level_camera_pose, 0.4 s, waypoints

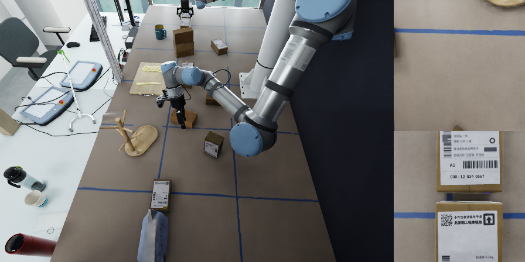R -90 926 1872, 0 100 0, 100 0 -4, 88. L -56 859 635, 21 89 -41, -2 42 91, 87. Camera 1003, 1 82 57, 100 -1 0
R477731718500600500600500496088 L486715409521589459498542591087

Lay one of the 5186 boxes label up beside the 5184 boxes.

L468729452546586480540500592088
